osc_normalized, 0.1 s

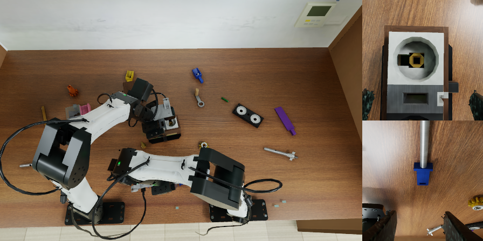R 99 -22 97, 6 -47 -88, 99 13 0, 44. L 317 23 74, 7 -49 -87, -98 -20 3, 91. Camera -46 -36 878, 43 -2 -90, -2 -100 2

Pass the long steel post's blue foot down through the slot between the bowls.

[0.000, 0.022, -0.010, 0.000, 0.000, 0.000, 0.05, -0.012, 0.031, 0.063, 0.001, 0.006, 0.004, -0.96]
